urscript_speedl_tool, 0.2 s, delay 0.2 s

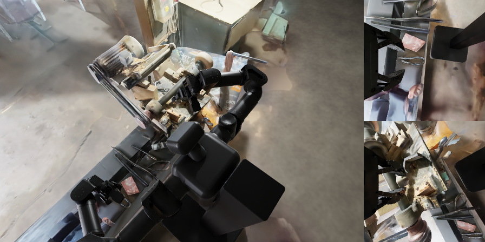R -23 1104 770, -32 92 24, -89 -20 -41, 39. L -390 1349 265, 8 100 -4, -53 1 -85, 61. Camera 1467, 0 87 50, 100 0 0

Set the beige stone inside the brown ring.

speedl(in_tool([0.074, 0.041, -0.019, 0.02, 0.07, -0.17]), a=5) # right
rq_move(255) # right
speedl(in_tool([0.000, 0.000, 0.000, 0.00, 0.00, 0.00]), a=5) # left
rq_move(88) # left
